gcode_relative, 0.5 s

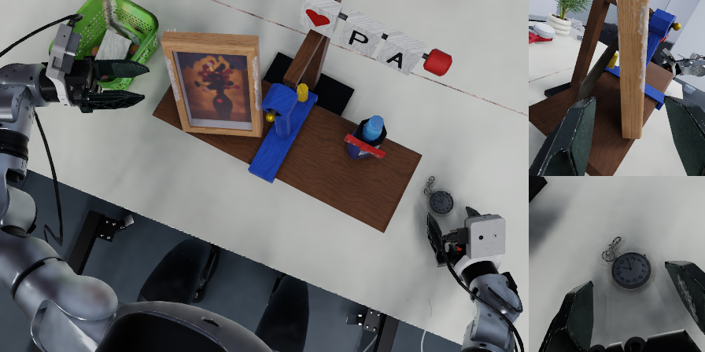R 328 -280 38, 72 43 -54, 51 -86 0, 60. L 310 224 172, 38 -92 2, -85 -35 40, 49. Camera 133 -37 833, 18 7 -98, 37 -93 0

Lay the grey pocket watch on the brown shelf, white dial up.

T1 G91 G1 X0.0 Y0.1 Z-0.1 A0.1 B-0.4 C-0.1 S59.5
T2 G91 G1 X-0.3 Y-0.2 Z-1.0 A0.0 B0.0 C0.0 S49.7
